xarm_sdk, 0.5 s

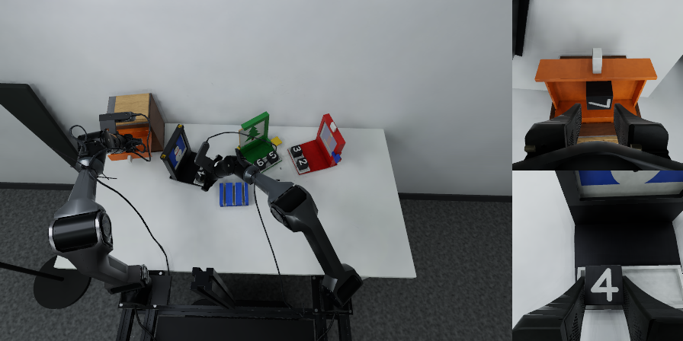R 387 157 31, 18 61 -77, 96 -28 0, 34. L 413 392 197, 54 14 -83, -19 98 4, 35. Camera -98 -50 1001, 47 1 -88, 3 -100 1
right.set_servo_cartesian([387.4, 157.1, 30.5, 179.9, -39.8, 73.9])
right.set_gripper_position(285)
left.set_servo_cartesian([412.8, 392.5, 196.8, 177.0, 33.5, -170.9])
left.set_gripper_position(299)

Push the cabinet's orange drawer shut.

right.set_servo_cartesian([404.6, 151.2, 85.5, 180.0, -39.7, 73.9])
right.set_gripper_position(0)
left.set_servo_cartesian([340.3, 381.4, 154.3, 176.3, 60.7, -171.1])
left.set_gripper_position(290)
